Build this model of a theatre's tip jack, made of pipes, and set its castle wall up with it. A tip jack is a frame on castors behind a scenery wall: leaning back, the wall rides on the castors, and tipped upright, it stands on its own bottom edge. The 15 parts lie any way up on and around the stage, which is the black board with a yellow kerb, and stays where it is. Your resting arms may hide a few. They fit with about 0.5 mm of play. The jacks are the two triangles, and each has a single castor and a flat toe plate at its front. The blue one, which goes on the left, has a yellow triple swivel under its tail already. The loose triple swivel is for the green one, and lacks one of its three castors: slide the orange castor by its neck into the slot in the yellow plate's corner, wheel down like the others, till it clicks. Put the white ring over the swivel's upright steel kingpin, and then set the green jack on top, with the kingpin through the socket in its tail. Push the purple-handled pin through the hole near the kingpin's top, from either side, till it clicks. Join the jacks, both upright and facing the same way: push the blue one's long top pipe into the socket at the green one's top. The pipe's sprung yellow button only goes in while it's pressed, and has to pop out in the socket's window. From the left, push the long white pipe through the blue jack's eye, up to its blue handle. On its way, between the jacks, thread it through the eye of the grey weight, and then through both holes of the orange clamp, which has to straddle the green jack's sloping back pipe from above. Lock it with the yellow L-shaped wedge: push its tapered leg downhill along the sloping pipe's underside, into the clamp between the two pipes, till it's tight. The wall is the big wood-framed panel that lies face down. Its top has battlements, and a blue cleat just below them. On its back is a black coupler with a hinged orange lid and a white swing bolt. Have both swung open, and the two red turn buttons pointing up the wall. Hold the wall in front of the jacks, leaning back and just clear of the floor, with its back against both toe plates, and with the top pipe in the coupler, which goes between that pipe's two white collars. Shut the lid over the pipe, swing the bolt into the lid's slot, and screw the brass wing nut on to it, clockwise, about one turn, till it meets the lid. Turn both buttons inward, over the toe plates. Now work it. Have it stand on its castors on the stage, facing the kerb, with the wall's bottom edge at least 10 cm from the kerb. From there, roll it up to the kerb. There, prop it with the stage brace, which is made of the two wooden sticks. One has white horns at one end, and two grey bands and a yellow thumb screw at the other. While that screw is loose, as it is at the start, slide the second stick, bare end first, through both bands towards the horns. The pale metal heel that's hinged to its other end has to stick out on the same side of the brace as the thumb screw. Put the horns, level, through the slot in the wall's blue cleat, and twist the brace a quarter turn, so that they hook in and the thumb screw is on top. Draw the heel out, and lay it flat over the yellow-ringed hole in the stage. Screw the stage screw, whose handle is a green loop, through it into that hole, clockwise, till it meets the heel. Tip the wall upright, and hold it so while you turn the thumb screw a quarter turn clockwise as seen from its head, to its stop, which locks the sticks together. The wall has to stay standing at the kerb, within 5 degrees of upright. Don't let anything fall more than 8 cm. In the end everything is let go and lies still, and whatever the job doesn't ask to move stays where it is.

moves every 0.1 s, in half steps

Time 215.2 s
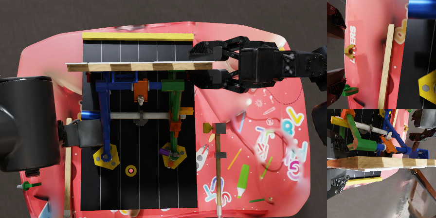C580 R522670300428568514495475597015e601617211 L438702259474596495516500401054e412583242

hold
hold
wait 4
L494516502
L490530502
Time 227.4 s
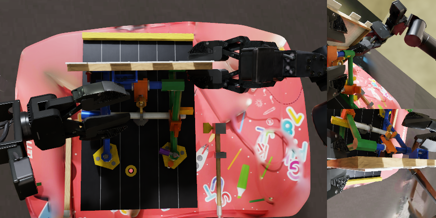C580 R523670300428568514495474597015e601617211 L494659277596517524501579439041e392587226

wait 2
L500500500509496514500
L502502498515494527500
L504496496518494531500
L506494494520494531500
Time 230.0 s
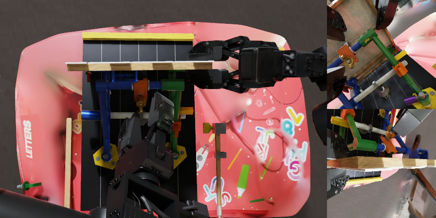C580 R523670300428568514495474597015e601617211 L500663279500562578447566447047e430615230

L480522493498418420500e543630360
L491518488498428418500
L500510492498460452500
L495518484491486486500e512522455
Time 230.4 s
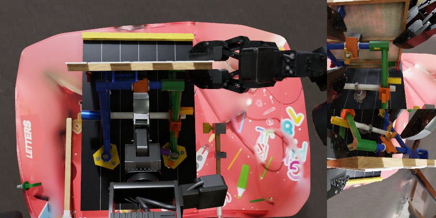C580 R523670300428568514495474597015e601617211 L498665278496564577503577436047e438633207

L498502498
hold
hold
hold
L502500498502472464500
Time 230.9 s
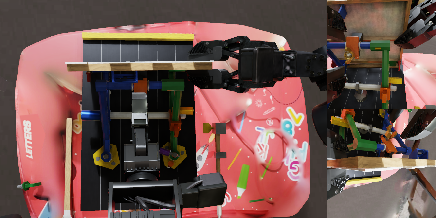C580 R523670300428568514495474597015e601617211 L497665279496563578508578437047e440634203

L502500498504442430500
L499516484498426410500e606530329
L489518485499422400500e571514354
L485516487500438424500e541506400
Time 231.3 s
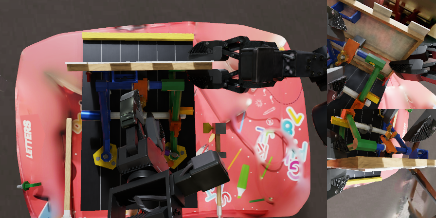C580 R523670300428568514495474597015e601617211 L499665280499562578554566448047e450639184

L485510485499452446500e526502429
L491504482500466464500e518500451
L493502486499482480500e511500473
L498504492496496494500
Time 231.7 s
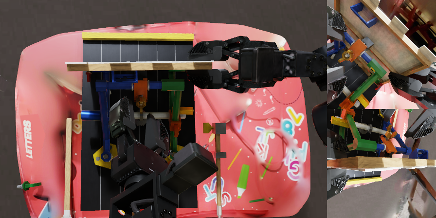C580 R523670300428568514495474597015e601617211 L498666278498562578574554459047e453639177

hold
hold
hold
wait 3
L500500500500528536500
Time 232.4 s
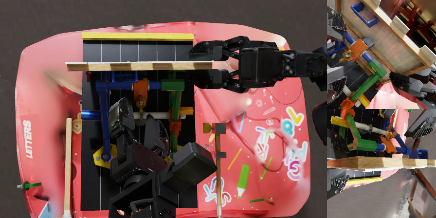C580 R523670300428568514495474597015e601617211 L498666278498563578572555457047e452639178

L500500500497558570500
L500496500500570590500e430496590
L496492502501578600500e419494572
L494500502502564588500e438496547
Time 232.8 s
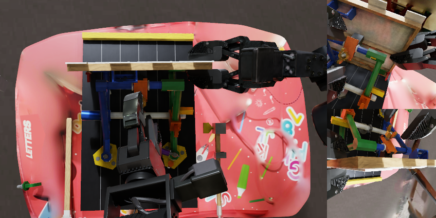C580 R523670300428568514495474597015e601617211 L500665278501563578529574440047e446639186

L488514501502542572500e461496526
L488514503502516536500
L500506506500504508500
L500508508
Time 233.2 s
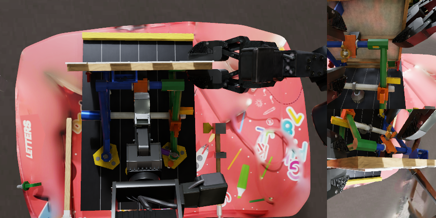C580 R522670300428568514495474597015e601617211 L498668279496562578503578438047e442639189

L500506506500500500477
L500500502500500500477
L500498500500500500483
L500500502500500500492
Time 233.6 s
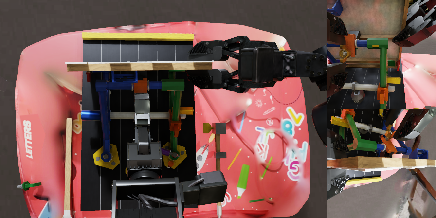C580 R522670300428568514495474597015e601617211 L498668279496563578503578438033e442639189

L500500502500500500492
L500498502500500500492
L500498502496500500490
L500498504494500498490
L498496506492500496490e504500500
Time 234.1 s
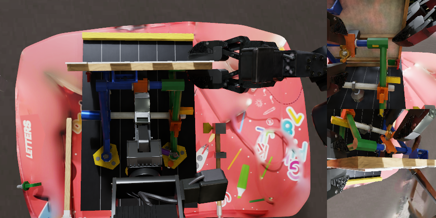C580 R523670300428568514495474597015e601617211 L498668279497565576504576435032e441639190

L498496506492500498490e504500502
L498498504493524526490
L498500504497550556490
L498498504499562566490
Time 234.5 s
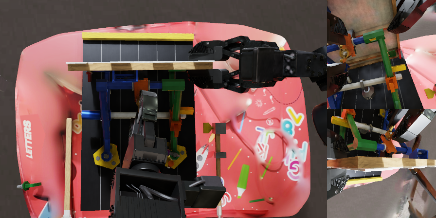C580 R523671300428568514495474597015e601617211 L498668280497568573470569435032e434636196

L498498502497562566490
L498496502499560566490
L500494504499560564490
L500496506500542550490
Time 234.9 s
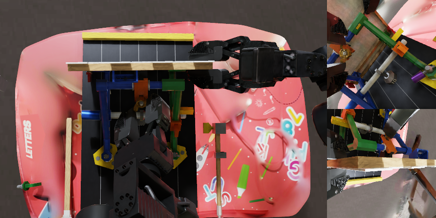C580 R523670300428568514495475597015e601617211 L498668280496568573420541457032e422629208

L500496506504524536490e495488518
L500498504500536546490e487480527
L500500502495552560490
L500496504495560564490
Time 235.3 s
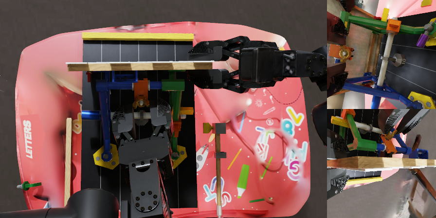C580 R523671300428568514495475597015e601617211 L498668280493567574401506486032e419623217

L500496504495560564490
L500494504497560566490
L500496502495560566490
L500498504500544548490
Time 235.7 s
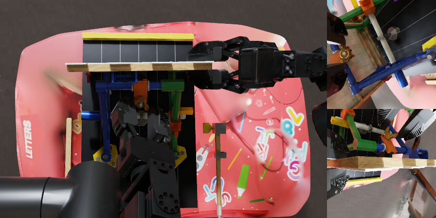C580 R522670300428568514495475597015e601617211 L498668280494566575412461527032e420611231

L500496506508528532490
L500500502502538544490
L500500502497552562490
L500498504497542552490
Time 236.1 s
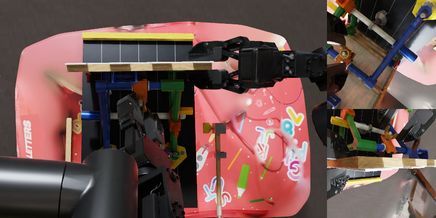C580 R522670300428568514495475597015e601617211 L498668280494564577442435549032e426604238

L500496504500528534490
L500498506501522524490
L500498504501520518490
L500498502500510510518
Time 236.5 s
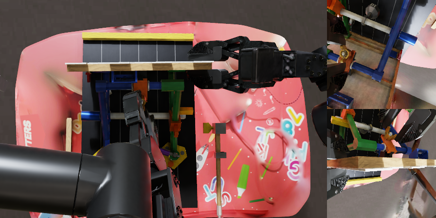C580 R522670300428568514495474597015e601617211 L498668281495563578461427556033e430599242

L500498502500502502518
L500500500500500500514
L498500500500500500506
hold
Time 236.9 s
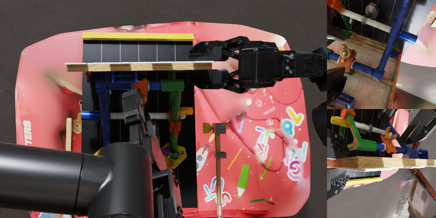C580 R522670300428568514495474597015e601617211 L498668281495563578462427556048e429600241

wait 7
L500500500502472464500
L500500500504444430500
L496508494502434418500
L500508492502432416500
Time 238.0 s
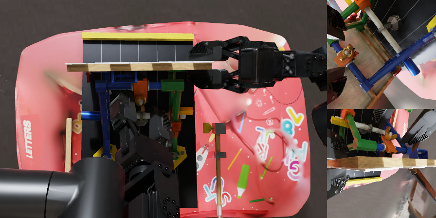C580 R522670300428568514495474597015e601617211 L499667282496562579415457529049e420610232

L498508492502432416500
L498508490502434416500
L497510488499456440500
L497510488496478460500
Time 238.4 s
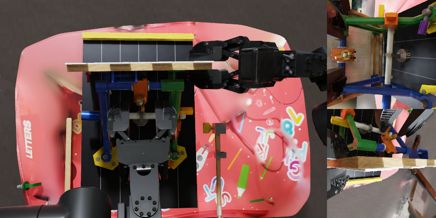C580 R522670300428568514495474597015e601617211 L499668281498563578400506492049e417622216

L498504496499462444500
L496504498500440424500e531564406
L501512490496434418500e555570395
L500512490496432418500
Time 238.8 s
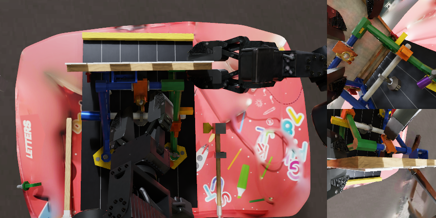C580 R522670300428568514495474597015e601617211 L498667282500562578429555456049e423632200

L500510492498432416500
L500512490498432416500
L498512490495452442500
L502510492494472466500
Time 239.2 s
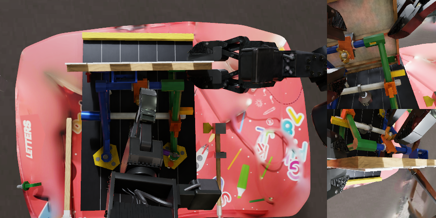C580 R522670300428568514495474597015e601617211 L498667281500563578485577438049e438639186

L498506498498460452500
L502504498499444432500
L504508492498458450500
L504506492497478472500
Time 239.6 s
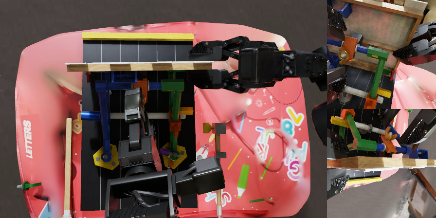C580 R522670300428568514495474597015e601617211 L498668281499562578530575441049e448640180

L500506496497490488496
L500504498
L500504498500500498476
L500504498498500498478
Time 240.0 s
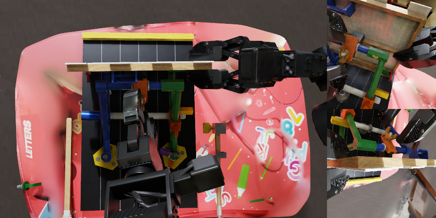C580 R522670300428568514495474597015e601617211 L498668281499563578535573441037e450640178

L500502498498500500484
L500500500500500500493
L500500500500500500493
L500500500500500500493
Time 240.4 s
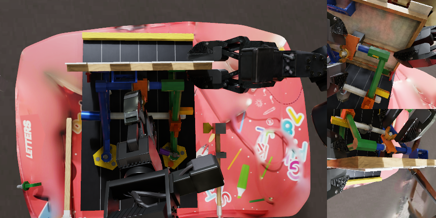C580 R522670300428568514495475597015e601617211 L498668280499563578535573441032e450640179

L502500500498498502490
L502500500496496502490
L502498502494494502490
L502496502494494502490
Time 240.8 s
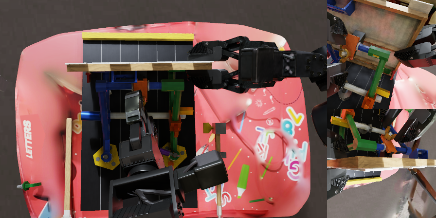C580 R522670300428568514495475597015e601617211 L498668280496566575535571440032e451639181

L502498502496522530490
L502498502497550556490
L500498502497560566490
L500498502497560566490
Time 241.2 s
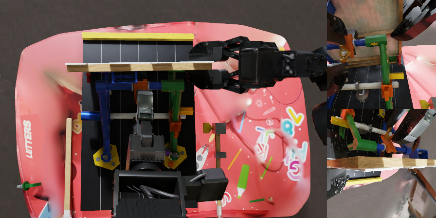C580 R522670300428568514494475597015e601617211 L498668280495567574484573434032e440638189

L500498502497560566490
L502496502497560566490
L500498502502542550490
L502498502508526532490
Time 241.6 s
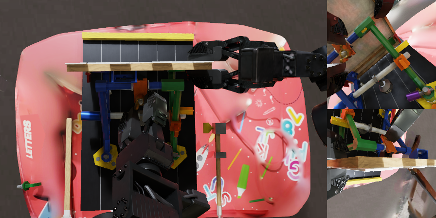C580 R522670300428568514495474597015e601617211 L498668281495565575438557446032e427634199

L502500500502536544490
L502500500497552562490
L502496502495558568490
L502496502495558568490e471458560
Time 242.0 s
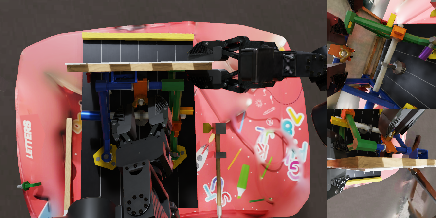C580 R522670300428568514495474597015e601617211 L498669281494564577404518478032e419626211

L502496500497558568490e483458557
L502496502497556566490
L502496504500544546490
L502496504503530528490
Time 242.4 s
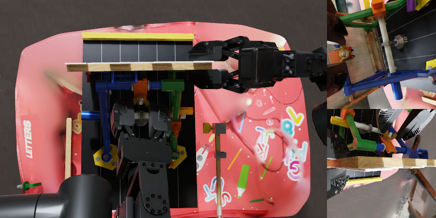C580 R522670300428568514495474597015e601617211 L498669281496563578403478513032e417618223

L500500500500538542490
L502500500497552562490
L502496504499556568490
L502496502499556570490e545452558
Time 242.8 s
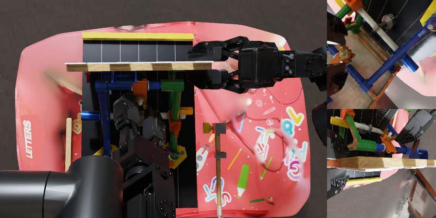C580 R522670300428568514495475597015e601617211 L498669281497562578432442544032e421609233

L502496502498542548490e534464538
L502498504497528526490
L502498502501514512518
L502498500500504504518
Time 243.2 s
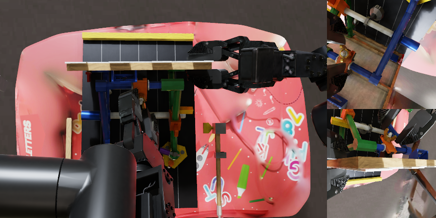C580 R522670300428568514495474597015e601617211 L498669281499563578452432555039e424604238

L502500500500500500514
L504500500500500500506
hold
hold
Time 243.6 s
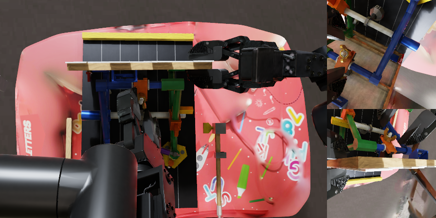C580 R523670300428568514495474597015e601617211 L498669281499563578452432555049e423604237

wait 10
L483480475498500490500
L467460448493502482500
L444472457489502479500
L435486477489502477500
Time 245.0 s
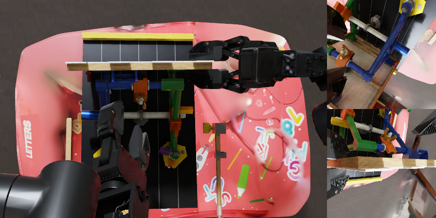C580 R522670300428568514495474597015e601617211 L491664273509567573445442560049e410601232

L433492491491500480500
L435494491491500478500
L432494493491502476500
L434494495493500480500
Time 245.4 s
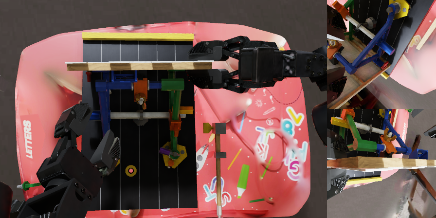C580 R522670300428568514495474597015e601617211 L479663271522570568438457565049e389593218

L434500497493500480495
L430508497489502477495
L430510499491500482500
L441524513491498482500
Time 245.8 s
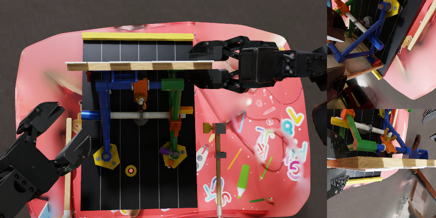C580 R522670300428568514495474597015e601617211 L467665271535570562433472569045e376584202

L449542521487500477500
L449540521491500482500
L463544528491500482500
L480552537489502479500
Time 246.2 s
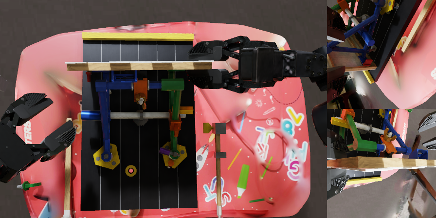C580 R522670300428568514495474597015e601617211 L460673277547568556431489571045e373583196

L482548537491500482500
L491526516472468465500
L496510502451438448500
L500502500445430443500
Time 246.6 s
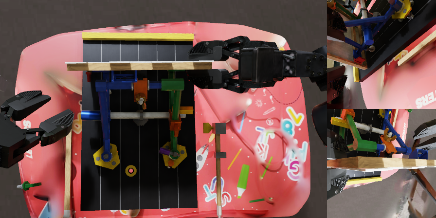C580 R522670300428568514495474597015e601617211 L458678280551567554416528546045e375585197

L500500502447430443500
L498500500447430445500
L498502498445430445500
L498500500445430443500e501516480
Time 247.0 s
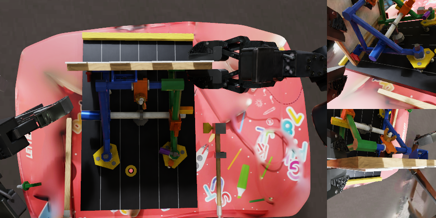C580 R522670300428568514495474597015e601617211 L458678281551567553430569481045e375587195

L498500500447428443500e501516480
L500500498447428443500
L504500494445430443500
L502498500447430443500
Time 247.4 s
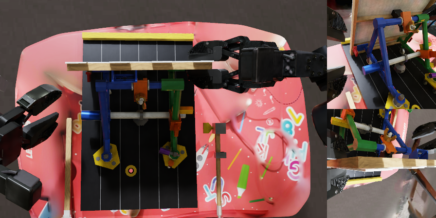C580 R522670300428568514495474597015e601617211 L458678280551567554488568427045e375590193

L502496500447430443500
L502498500447430445500
L502496502447430445500
L501516522464462458500
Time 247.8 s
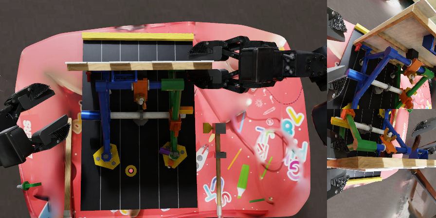C580 R522670300428568514495474597015e601617211 L459679281553566553547529417045e376592193

L496538546483494471500
L492534540493500484500e523542511
L496530540493500484500e527544513
L502528544491502480500
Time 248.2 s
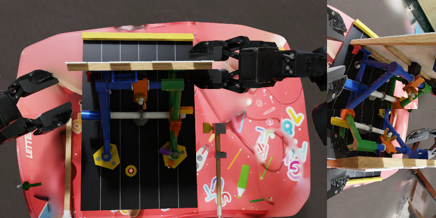C580 R522670300428568514495474597015e601617211 L459685287562562548550516415045e380599195

L496528546493498484500
L499512530498498492500
L501510522498500492500
L501510524498502490500
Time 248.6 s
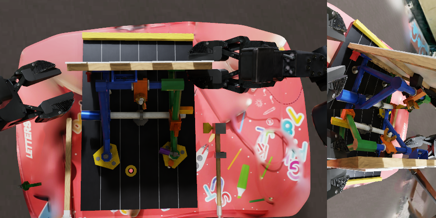C580 R522670300428568514495474597015e601617211 L459689293567559545551507414045e385605199

L499512526498500492500
L501508524498500494500
L501504518498500494500
L501502518500500494500
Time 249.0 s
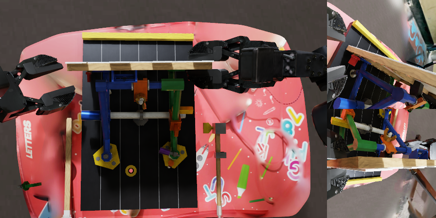C580 R522670300428568514495474597015e601617211 L459692298571556543551502414045e389609203

L499504516500500496500
L501506516498500496500
L501504514498500496500
L500498510
